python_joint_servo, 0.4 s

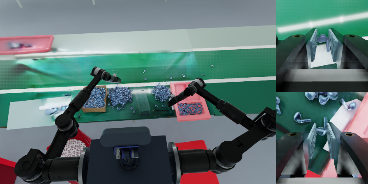R joints -5 26 -102 83 67 12, 480 -302 38, 29 15 -94, 46 -89 0, 17. L joints 6 102 -14 103 -54 160, 734 110 27, 52 -9 -85, -18 -98 0, 18. Camera -136 -35 1152, 56 -2 -83, -6 -100 -1
right.servo_j([-0.095, 0.448, -1.788, 1.445, 1.169, 0.203])
right.gripper.move(0.017)
left.servo_j([0.106, 1.783, -0.249, 1.800, -0.946, 2.794])
left.gripper.move(0.018)

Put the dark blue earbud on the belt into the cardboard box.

right.servo_j([-0.020, 0.630, -1.682, 1.424, 1.126, 0.294])
right.gripper.move(0.012)
left.servo_j([0.000, 1.724, -0.345, 1.765, -1.045, 2.774])
left.gripper.move(0.014)
